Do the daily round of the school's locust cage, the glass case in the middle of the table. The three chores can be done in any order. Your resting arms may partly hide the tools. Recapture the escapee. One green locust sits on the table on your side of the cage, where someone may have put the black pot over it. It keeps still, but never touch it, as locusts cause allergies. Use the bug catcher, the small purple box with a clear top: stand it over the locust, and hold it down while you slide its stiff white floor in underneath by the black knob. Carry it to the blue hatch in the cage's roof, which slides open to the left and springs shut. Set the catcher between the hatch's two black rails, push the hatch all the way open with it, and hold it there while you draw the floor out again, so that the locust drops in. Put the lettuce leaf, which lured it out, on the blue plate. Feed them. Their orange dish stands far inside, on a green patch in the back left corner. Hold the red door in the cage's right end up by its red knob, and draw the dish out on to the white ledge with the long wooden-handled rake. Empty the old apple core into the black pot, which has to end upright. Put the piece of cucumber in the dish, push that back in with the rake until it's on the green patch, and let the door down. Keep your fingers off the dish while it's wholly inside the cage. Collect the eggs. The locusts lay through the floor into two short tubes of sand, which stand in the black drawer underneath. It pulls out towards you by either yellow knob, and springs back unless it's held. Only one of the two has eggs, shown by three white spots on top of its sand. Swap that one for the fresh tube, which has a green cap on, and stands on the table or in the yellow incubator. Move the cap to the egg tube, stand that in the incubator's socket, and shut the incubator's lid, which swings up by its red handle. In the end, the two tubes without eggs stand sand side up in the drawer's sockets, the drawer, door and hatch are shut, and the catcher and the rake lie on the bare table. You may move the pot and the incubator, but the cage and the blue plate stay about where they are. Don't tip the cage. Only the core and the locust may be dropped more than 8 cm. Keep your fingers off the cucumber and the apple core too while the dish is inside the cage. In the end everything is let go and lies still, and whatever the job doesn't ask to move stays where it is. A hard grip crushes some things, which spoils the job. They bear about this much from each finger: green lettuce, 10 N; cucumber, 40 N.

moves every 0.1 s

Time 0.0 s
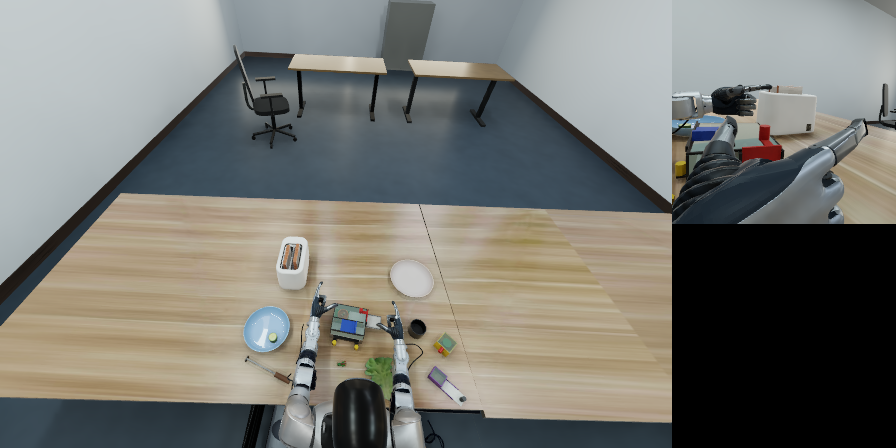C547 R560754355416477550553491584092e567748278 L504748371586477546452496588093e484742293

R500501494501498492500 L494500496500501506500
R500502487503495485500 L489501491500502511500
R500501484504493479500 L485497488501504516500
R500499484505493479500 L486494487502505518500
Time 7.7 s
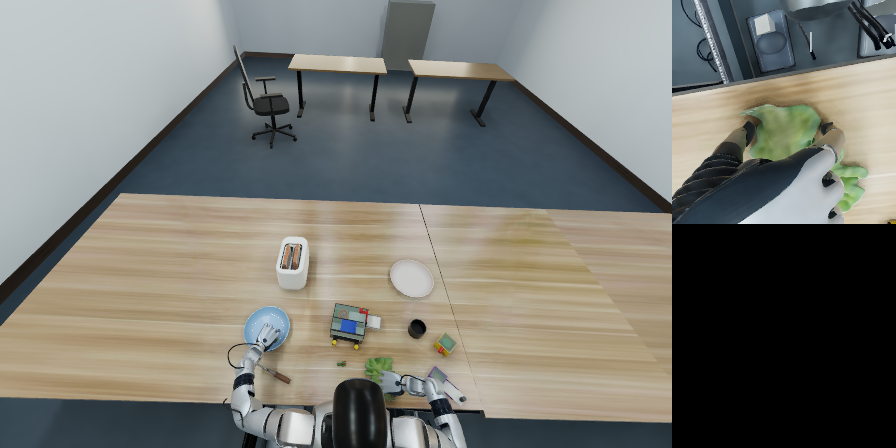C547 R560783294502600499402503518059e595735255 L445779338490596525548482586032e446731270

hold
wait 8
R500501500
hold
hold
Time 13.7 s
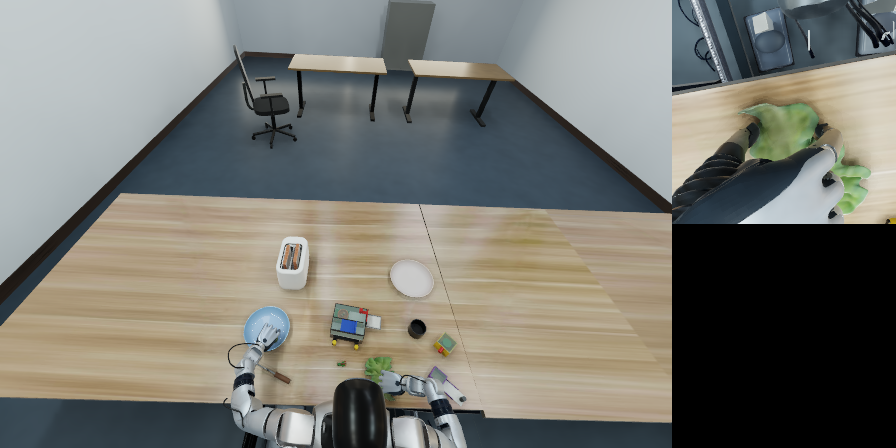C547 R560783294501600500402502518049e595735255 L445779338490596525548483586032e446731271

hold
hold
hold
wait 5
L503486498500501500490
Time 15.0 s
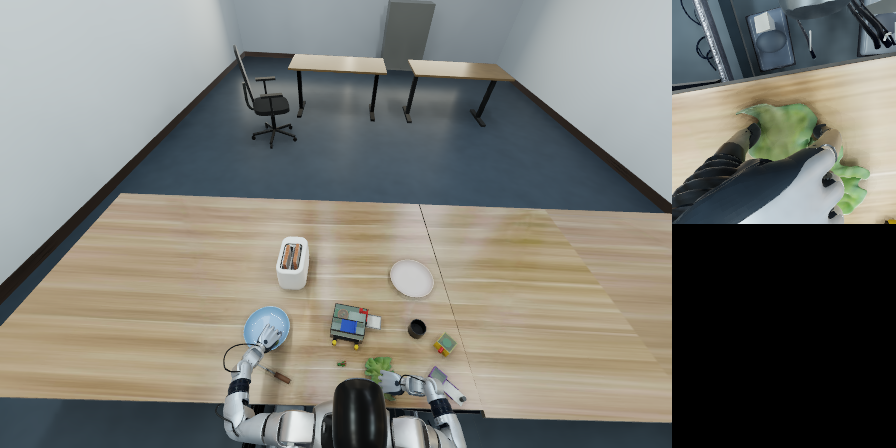C547 R560783294503600500402503518047e594735255 L449770333490597522554486583032e443727264

R486498499 L519475499504507498490
R482499498 L510485503504503498490
R477499497 L503492504503501499490
R475499496 L501493503
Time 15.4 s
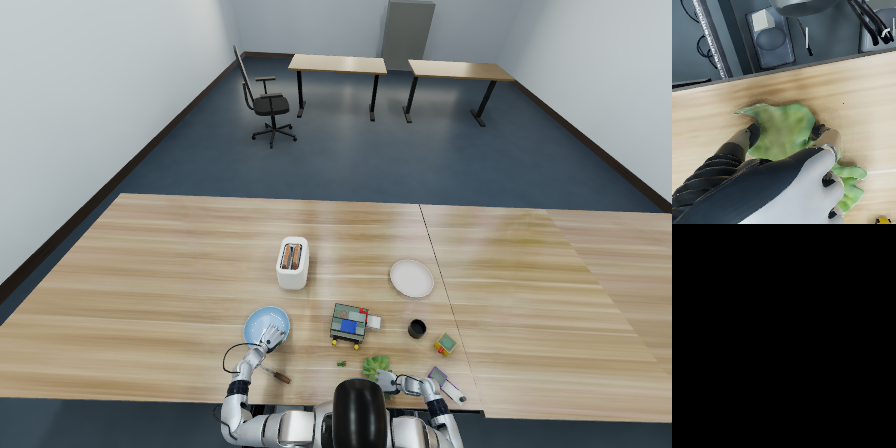C547 R556783295505600501402504519046e593737255 L452767333492597524557485580032e442725263

R475499495499500503500 L500494503
R481498495499499503500 L500494503
R484498495498499503500 L501496503
R485499494498498503500 L501497502
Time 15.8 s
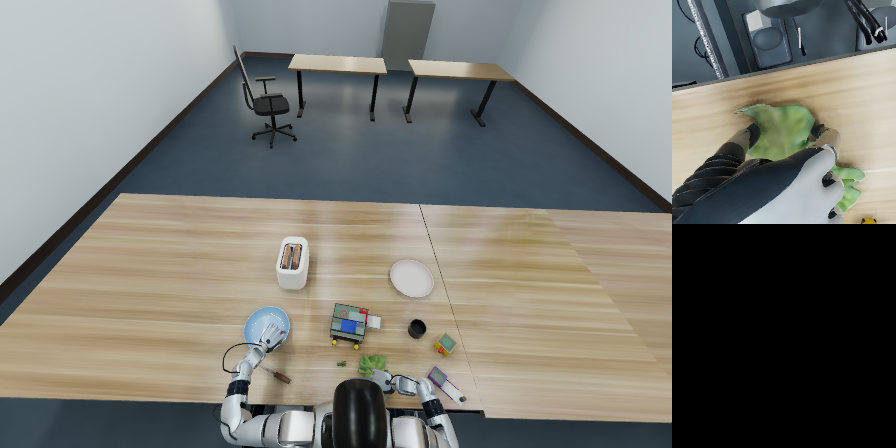C547 R552783295505600501402505520046e591739255 L452766333493596525557483580032e442725263

R484499494499499503500 L500498501
R500500500500500500500 L500500500
R500500500 L500500500
R504500498
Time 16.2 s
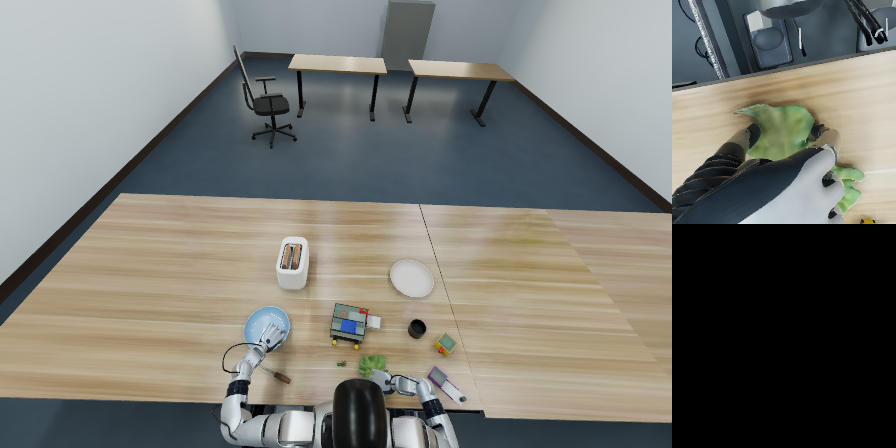C547 R552783295506600501402505519046e591739255 L453766333493596526558482580032e442725263

hold
hold
R499499499500500501519 L512501491499504500490
R499499499500500501519 L525501484499508500490
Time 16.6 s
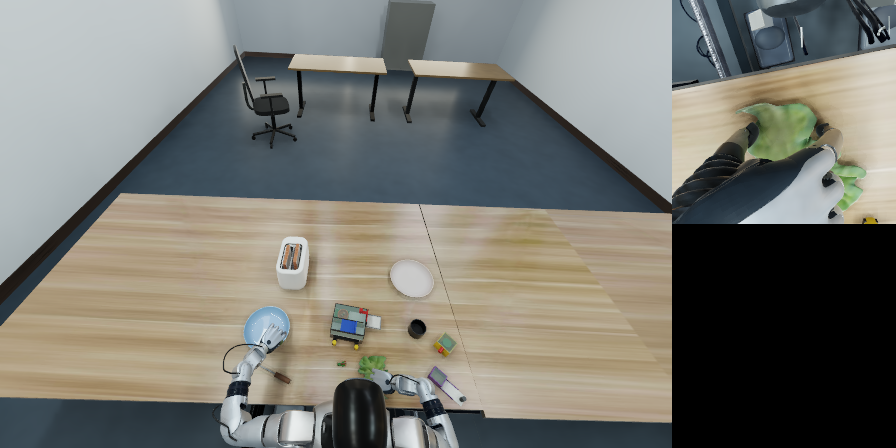C547 R553783295506600501402506520052e591739255 L453766332493596526558483579032e442725262

R497499498500500501510 L531500481500510500490
R496495498499499501507 L533497483501510500490
R496491497499499501506 L534498482501511500490
R495488497 L537499480500512501490
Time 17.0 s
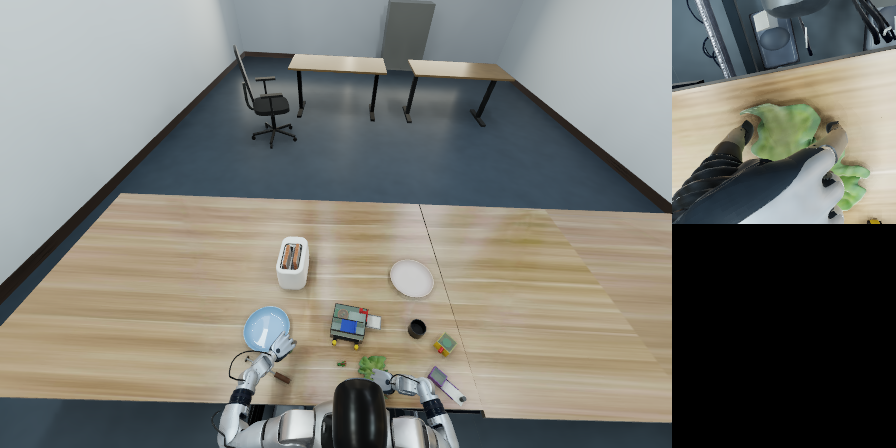C547 R553782295509600500402509520065e591739255 L466766324497597526569483571032e442725256

R494488499500499504500 L527499486501509501490
R497481500501500503500 L527500485501508500490
R500472501501501503500 L529501482500509500490
R501465502502501503500 L536501478500511500490
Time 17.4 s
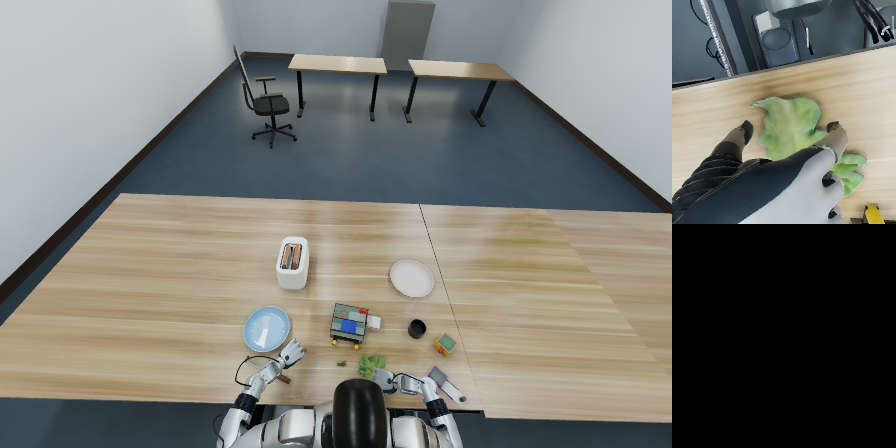C547 R554777295510600500403509521065e593736255 L475765318500596527576483562032e442725253

R498473501501500504500 L526501484500509500490
R507478504502503504500 L527502482499509500490
R518481508503506503500 L530503480499510500490
R528480511504508502500 L538503475499512500490
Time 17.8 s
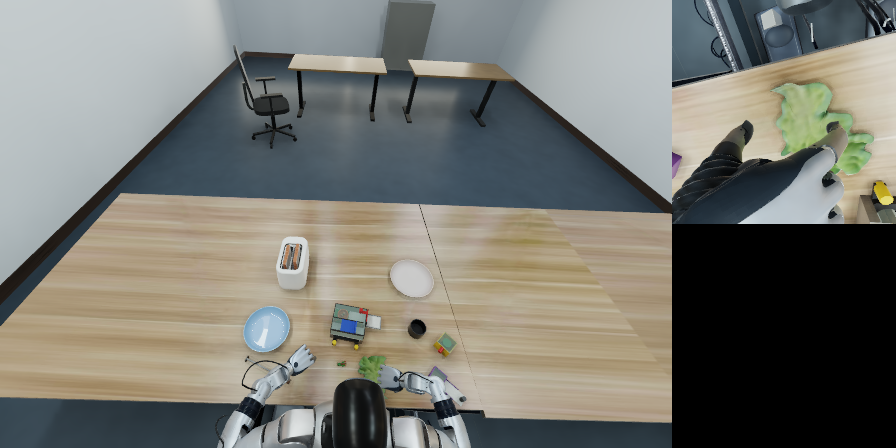C547 R560770296510600501404509526065e597732254 L485765312503596527583482553032e443726252

R519484509504506503500 L528503481499508500490
R522487510504507503500 L527504481499508500490
R527489512505509503500 L530506479498510500490
R537491514505510500500 L537507475498512500490
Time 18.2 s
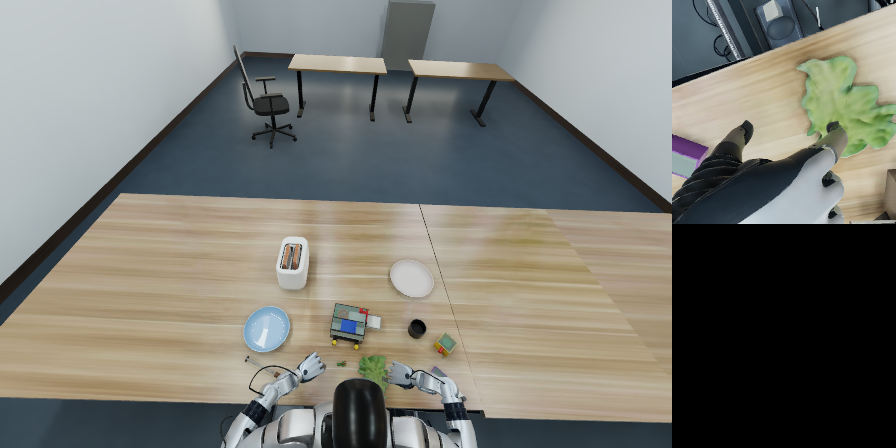C547 R569767299509600504407507535065e599728252 L494766306506596527588483545032e445729251

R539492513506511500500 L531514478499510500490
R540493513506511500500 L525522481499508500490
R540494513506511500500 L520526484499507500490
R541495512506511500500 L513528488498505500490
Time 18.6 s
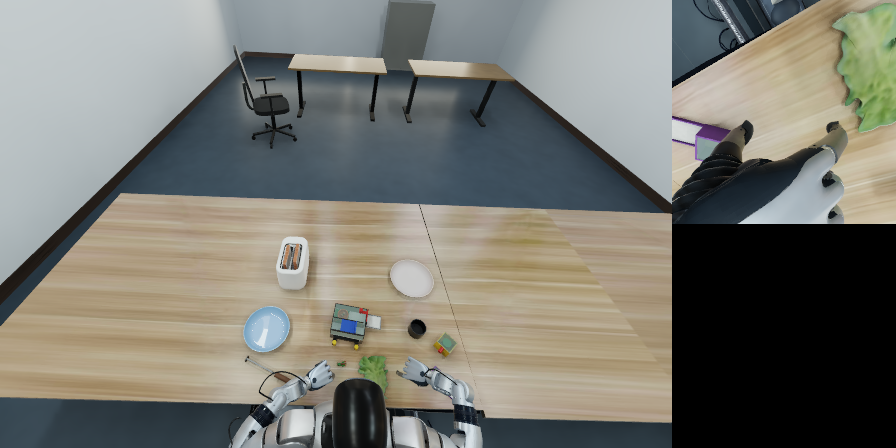C547 R582766303511599508412506547065e599726251 L502772301508596526591483537032e448734250

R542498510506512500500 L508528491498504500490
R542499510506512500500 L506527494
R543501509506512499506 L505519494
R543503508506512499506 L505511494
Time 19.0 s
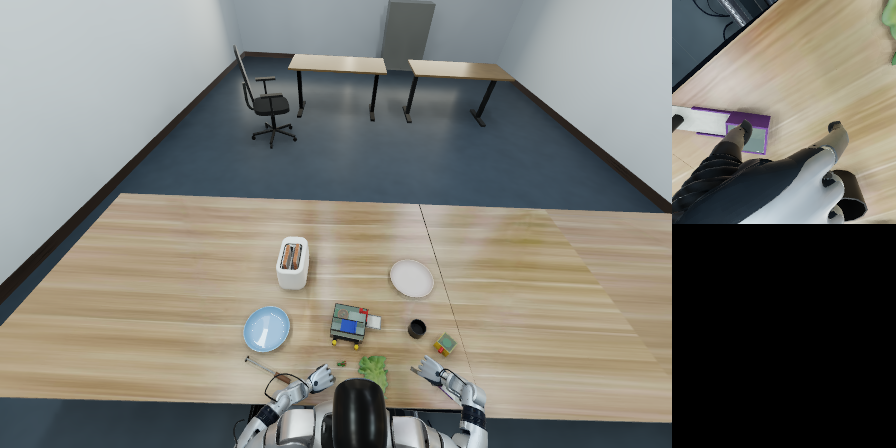C547 R595767304513599510419504558067e600724250 L502779301507596525592483536032e450737250

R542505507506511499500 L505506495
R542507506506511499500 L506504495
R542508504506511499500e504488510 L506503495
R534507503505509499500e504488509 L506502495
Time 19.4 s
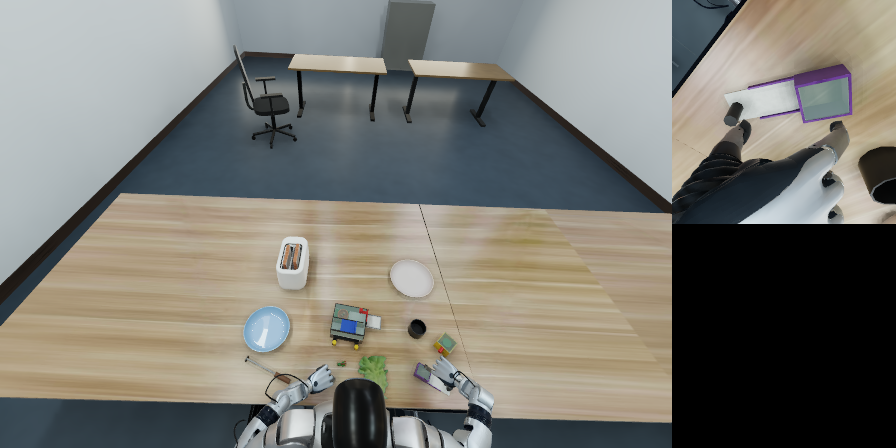C547 R611771306517598514429503570069e601722253 L502780301507596526592484536032e451738250

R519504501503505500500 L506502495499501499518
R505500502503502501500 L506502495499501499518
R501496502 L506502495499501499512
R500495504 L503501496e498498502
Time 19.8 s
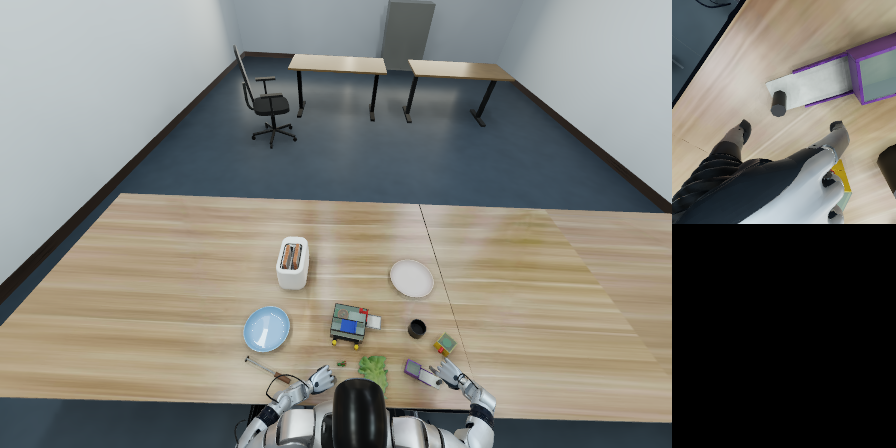C547 R614773305518598514431502572069e602721254 L503781300508596525592483536043e451738250

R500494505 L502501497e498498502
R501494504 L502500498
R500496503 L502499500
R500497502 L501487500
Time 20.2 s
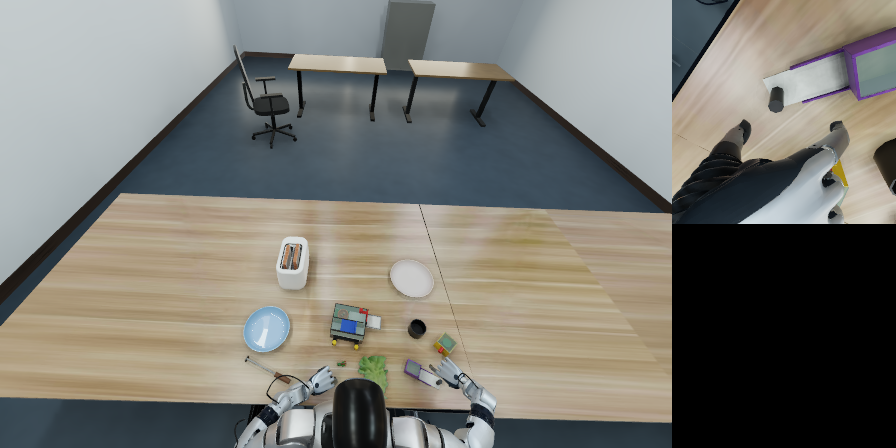C547 R614772306517597515431501572069e602720254 L504781299508597525592483536043e450737250

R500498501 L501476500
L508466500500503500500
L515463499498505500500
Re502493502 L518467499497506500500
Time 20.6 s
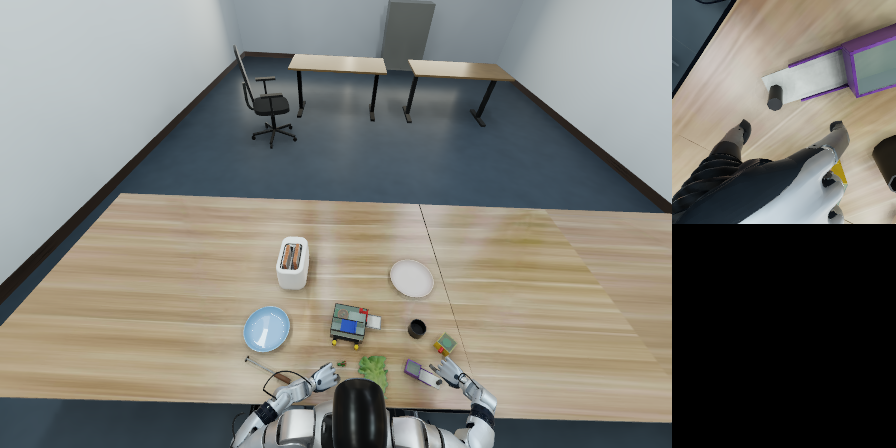C547 R614771306517597516431500572069e602720254 L507770300508597524593484533043e449736254

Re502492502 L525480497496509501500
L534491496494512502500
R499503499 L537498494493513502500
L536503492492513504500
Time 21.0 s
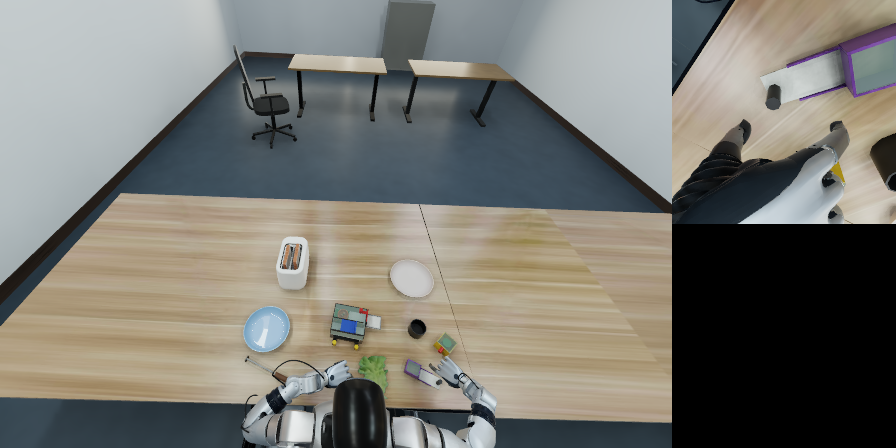C547 R614771306517597517431500572069e602718254 L519764300511598519597485520043e454741265

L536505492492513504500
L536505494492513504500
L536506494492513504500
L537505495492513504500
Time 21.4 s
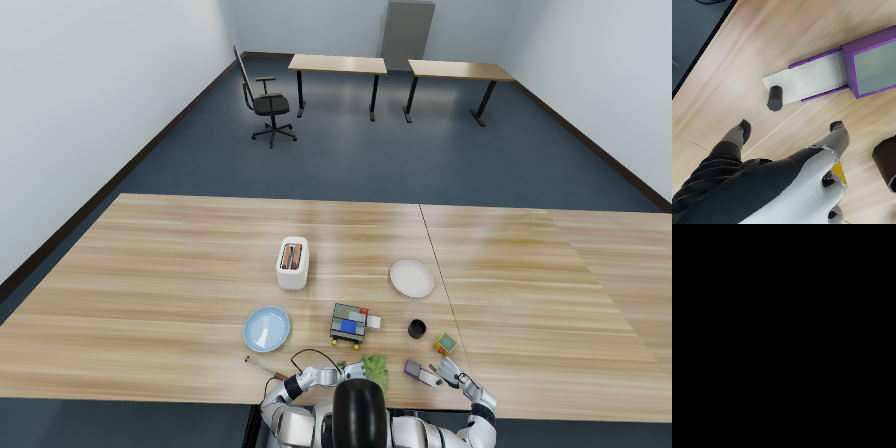C547 R614771306517597516431500572069e602718254 L533764298510599511599489505043e464745277

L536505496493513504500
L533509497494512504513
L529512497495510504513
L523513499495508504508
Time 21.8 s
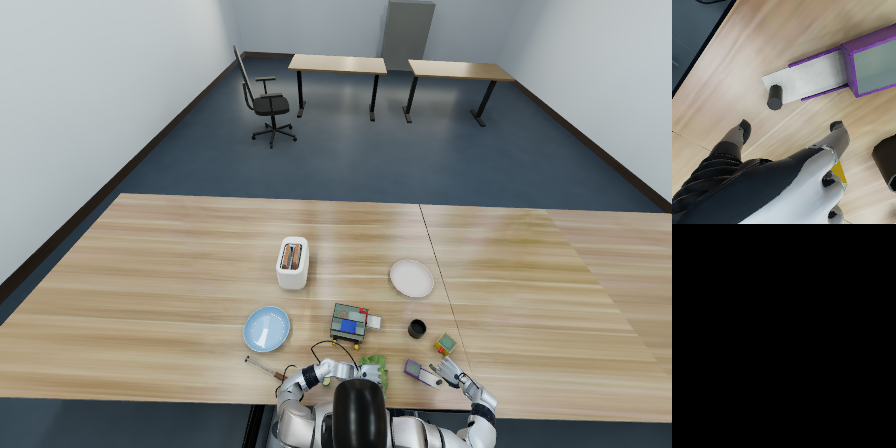C547 R614771306517597516431500572069e602718254 L545767296508600503599493492054e475745286

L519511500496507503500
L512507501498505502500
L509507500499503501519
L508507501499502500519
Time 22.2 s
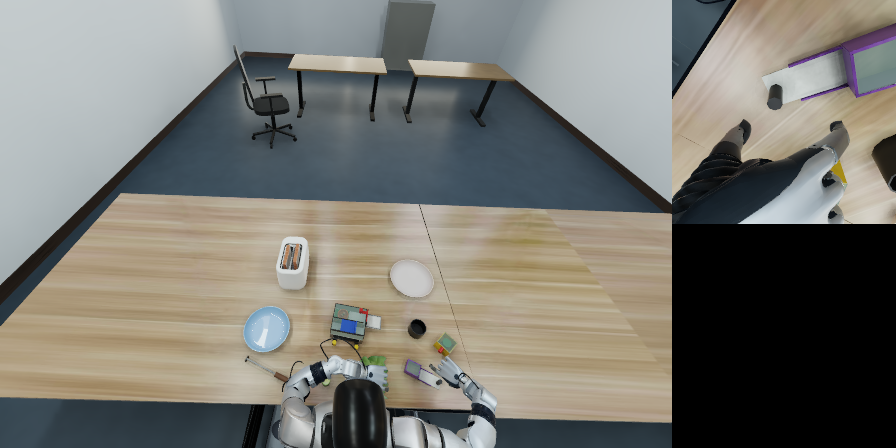C547 R614771306517597516431500572069e602718254 L549770296506600499599494486067e480745289

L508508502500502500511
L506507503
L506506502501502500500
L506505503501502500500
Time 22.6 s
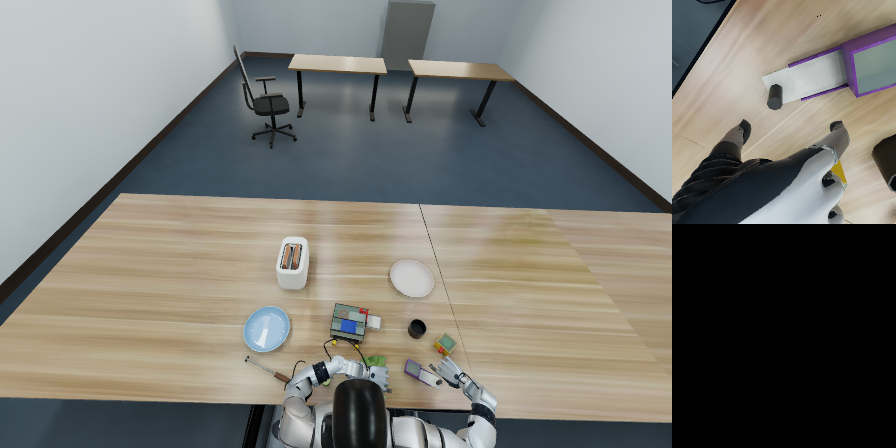C547 R614771306517597516431500572069e602718254 L551772295506600498599494484072e482745289

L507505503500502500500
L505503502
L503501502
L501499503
